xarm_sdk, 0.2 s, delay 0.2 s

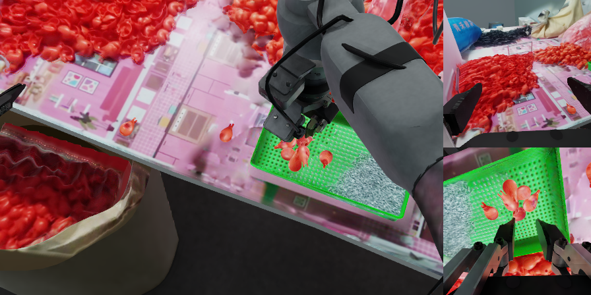R 547 -92 68, 2 -4 -100, 23 97 -3, 29. L 420 320 179, 93 -27 -26, -27 -96 3, 100. Camera 155 -135 959, 33 15 -93, 41 -91 0
right.set_servo_cartesian([547.1, -92.0, 67.5, -178.2, 1.6, 166.6])
right.set_gripper_position(243)
left.set_servo_cartesian([419.6, 319.9, 178.8, 174.5, -74.6, -10.3])
left.set_gripper_position(850)

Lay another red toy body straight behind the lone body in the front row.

right.set_servo_cartesian([548.6, -99.7, 62.7, -178.7, 1.7, 163.2])
right.set_gripper_position(247)
